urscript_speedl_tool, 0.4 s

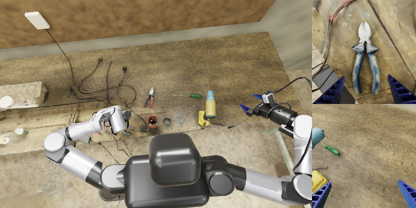R 521 856 318, -44 56 70, 84 -2 54, 103. L -243 999 199, -22 97 10, 40 0 92, 67. Camera 1083, -1 95 33, 100 1 0

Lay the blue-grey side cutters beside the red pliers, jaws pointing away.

speedl(in_tool([0.000, 0.000, 0.000, 0.00, 0.00, 0.00]), a=5) # right
rq_move(0) # right
speedl(in_tool([-0.015, 0.002, 0.117, 0.00, 0.00, 0.00]), a=5) # left
rq_move(89) # left
